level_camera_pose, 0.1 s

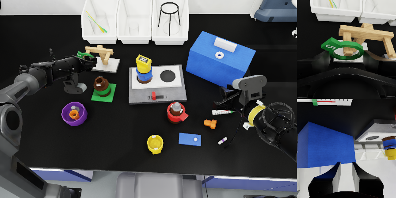R 226 560 340, -27 48 83, -96 -9 -26, 22. L -268 605 512, 32 61 73, 95 -24 -21, 63. Camera 697, -4 87 48, 100 4 0
R557640335473548583404491474022 L433651378532561573595476479063

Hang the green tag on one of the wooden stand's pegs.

L432652379531559575594471483022
